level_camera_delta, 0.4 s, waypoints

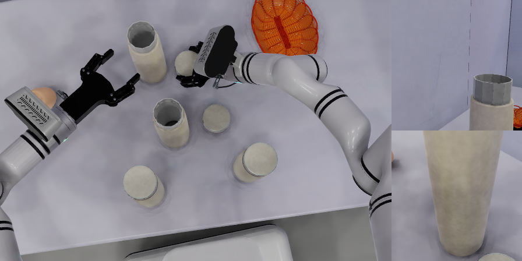R -15 1183 330, -60 76 25, 40 1 92, 63. L -140 1045 284, 67 21 71, 73 -2 -68, 63. Camera 1214, 0 99 16, 100 0 0

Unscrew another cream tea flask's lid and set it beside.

R544410439498493492501 L472500418499507501501
